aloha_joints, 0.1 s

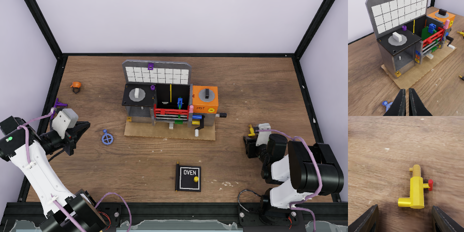R joints -7 89 4 50 -12 -8, 296 -297 14, 82 12 -56, 14 -99 0, 51. L joints 41 59 58 -81 67 80, 213 288 267, 66 -65 -37, -70 -72 0, 3. Camera -178 25 979, 51 -1 -86, 0 -100 1
[0.714, 1.027, 1.014, -1.407, 1.170, 1.400, 0.03, -0.120, 1.561, 0.076, 0.870, -0.210, -0.134, 0.53]

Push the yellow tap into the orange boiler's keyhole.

[0.714, 1.027, 1.014, -1.407, 1.170, 1.400, 0.02, -0.113, 1.615, 0.102, 0.919, -0.188, -0.129, 0.53]
